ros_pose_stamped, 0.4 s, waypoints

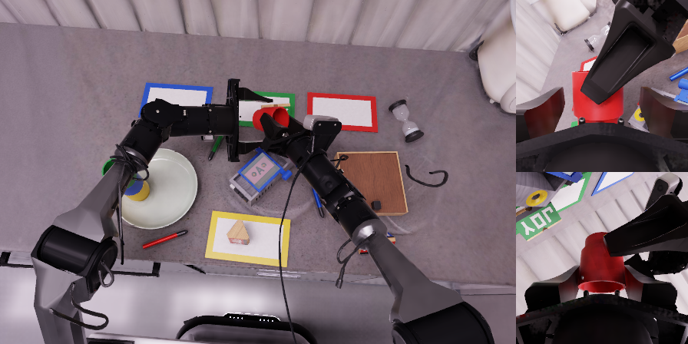R 500 -49 154, 81 56 -19, -36 73 58, 54. L 497 -27 151, 24 -90 -36, -87 -4 -50, 79. Camera 152 -26 762, 35 1 -94, 5 -100 1
right_pose: {position: {x: 0.4997, y: -0.0493, z: 0.1541}, orientation: {x: 0.013, y: 0.771, z: 0.369, w: 0.519}}
right_gripper: {position: 0.0536}
left_pose: {position: {x: 0.4969, y: -0.0270, z: 0.1511}, orientation: {x: 0.489, y: -0.663, z: 0.528, w: 0.206}}
left_gripper: {position: 0.0788}

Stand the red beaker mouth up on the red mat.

right_pose: {position: {x: 0.5475, y: -0.1208, z: 0.1217}, orientation: {x: 0.039, y: 0.871, z: 0.140, w: 0.470}}
right_gripper: {position: 0.0132}
left_pose: {position: {x: 0.4456, y: 0.0902, z: 0.1809}, orientation: {x: 0.507, y: -0.741, z: 0.431, w: 0.087}}
left_gripper: {position: 0.0798}
